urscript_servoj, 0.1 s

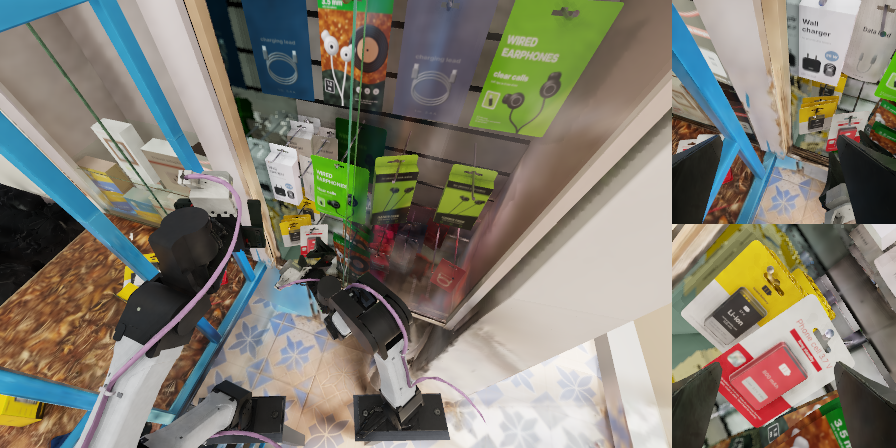R joints 36 113 33 87 8 -50, 405 33 138, 87 47 12, 23 -62 75, 85. L joints -23 58 85 -38 -23 0, 297 147 425, 98 1 -18, 0 -100 -7, 87. Camera -82 -61 866, 62 1 -78, -1 -100 -3
servoj([0.6286, 1.9636, 0.5750, 1.5170, 0.1316, -0.8735]) # right
rq_move(6) # right
servoj([-0.4012, 1.0199, 1.4815, -0.6581, -0.4042, -0.0087]) # left
rq_move(1) # left

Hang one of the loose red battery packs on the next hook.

servoj([0.6332, 1.9573, 0.5692, 1.5171, 0.1366, -0.8718]) # right
rq_move(4) # right
servoj([-0.4030, 1.0219, 1.4946, -0.6729, -0.4055, -0.0070]) # left
rq_move(0) # left
